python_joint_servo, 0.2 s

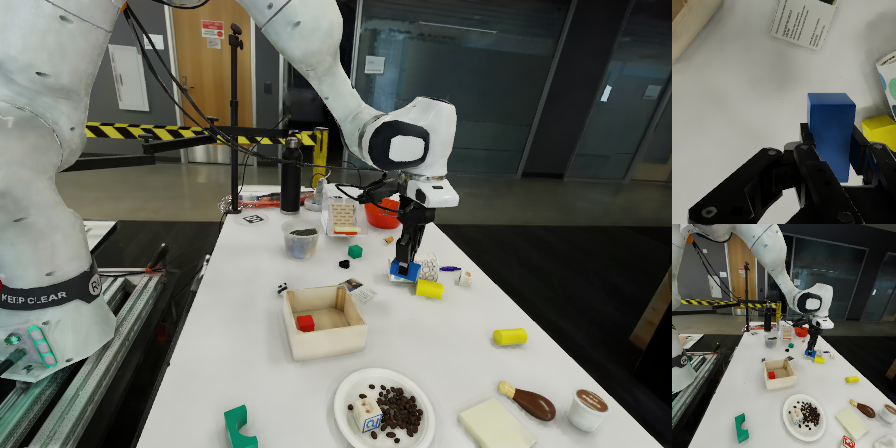R joints 6 26 2 -109 -2 137 47, 632 79 101, 2 0 -100, 61 79 1, 29. Camera 351 -505 463, 18 90 -40, 98 -16 9
arm.servo_j([0.098, 0.459, 0.029, -1.901, -0.041, 2.389, 0.822])
arm.gripper.move(0.029)

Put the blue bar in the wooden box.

arm.servo_j([0.045, 0.293, 0.056, -2.100, -0.047, 2.396, 0.591])
arm.gripper.move(0.000)
